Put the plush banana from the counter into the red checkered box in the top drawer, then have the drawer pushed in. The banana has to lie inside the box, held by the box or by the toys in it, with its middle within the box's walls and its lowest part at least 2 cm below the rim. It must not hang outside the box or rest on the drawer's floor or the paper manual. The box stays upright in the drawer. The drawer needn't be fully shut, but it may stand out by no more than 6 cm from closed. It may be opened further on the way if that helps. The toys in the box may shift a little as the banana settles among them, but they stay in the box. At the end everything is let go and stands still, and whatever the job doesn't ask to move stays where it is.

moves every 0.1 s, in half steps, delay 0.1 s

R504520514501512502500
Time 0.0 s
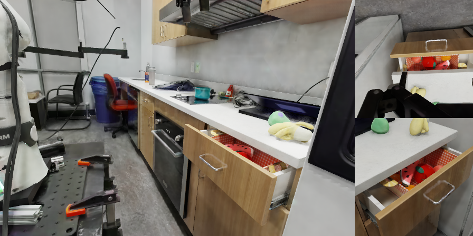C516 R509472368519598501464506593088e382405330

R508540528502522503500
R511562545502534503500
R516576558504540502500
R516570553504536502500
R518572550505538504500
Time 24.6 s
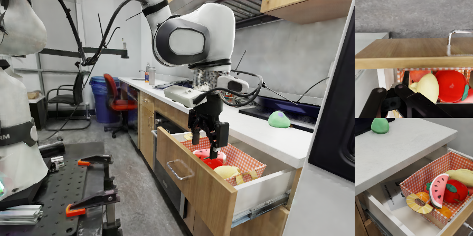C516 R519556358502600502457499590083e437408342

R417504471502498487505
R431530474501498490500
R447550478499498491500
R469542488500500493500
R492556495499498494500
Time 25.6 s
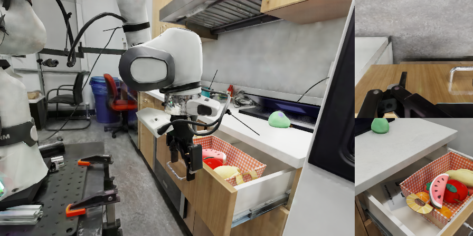C516 R507569354506600503455500590089e442410341

R586508542502502492500
R591506543503502489500
R597506544504502488500
R614502553506500482500
R618502557506500480500
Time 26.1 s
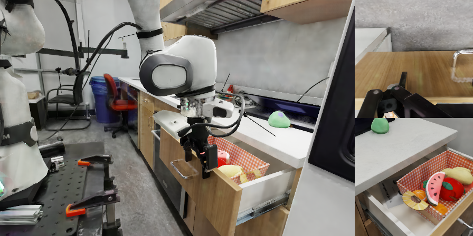C516 R518571360509600505456499590089e449414342

R625500560508500479500
R628500561509500476500
R625500560510500478500
R623500561509500476500
R624500563509500476500
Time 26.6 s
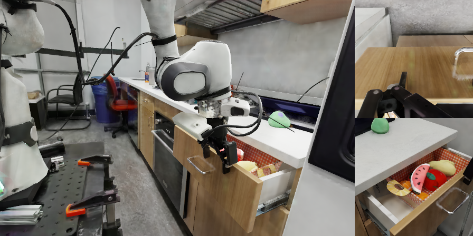C516 R534571367517598509456500590089e456419343

R622500562510500478500
R623498564510500478500
R624498563512502477500
R619498561510502478500
R615498559510502478500
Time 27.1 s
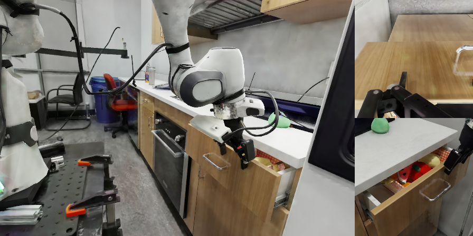C516 R550571375526596513456500590089e463426344

R610498558510500478500
R600498554508500479500
R591498550508500481500
R555492532505500485500
R522486517504500488500
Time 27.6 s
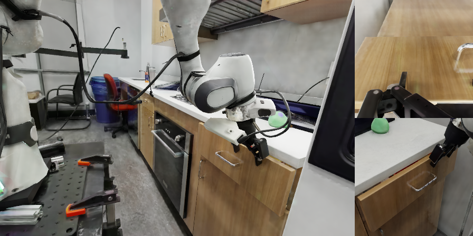C516 R564571381533593517456500590089e468431345

R486462499504502491500
R459442487503500493500
R447408483
R443382479
R445374479
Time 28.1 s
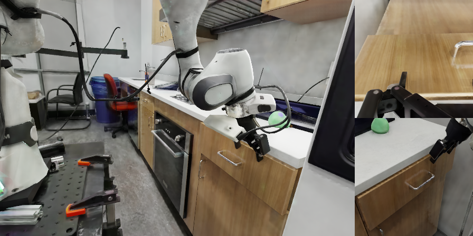C516 R563565381537591519457499590089e466429344

R444380480
R451418485
R462452490
R469480495
R477494500
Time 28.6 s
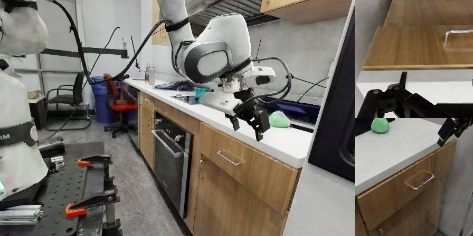C516 R558549378538590519457500590089e454418340

R482496501
R487494501
R490492499
R495492499
R496492498
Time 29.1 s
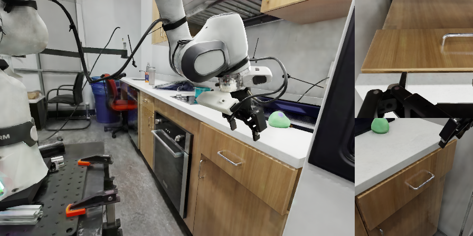C516 R556549378538591519456500590089e453417340

R497496499
hold
hold
hold
hold
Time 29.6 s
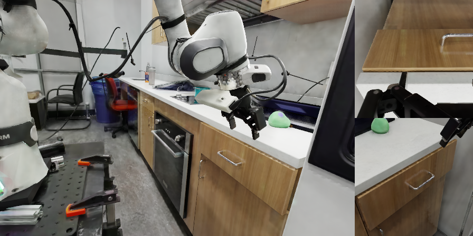C516 R556548378538591518456500590089e452416340

hold
hold
hold
hold
hold
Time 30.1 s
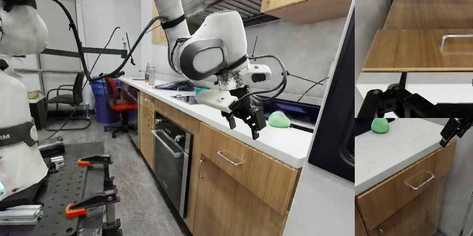C516 R556548378537591518456500590089e452416340

hold
hold
hold
hold
hold
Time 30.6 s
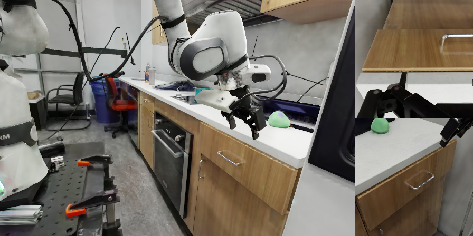C516 R556548378537591518456500590089e452416340

done
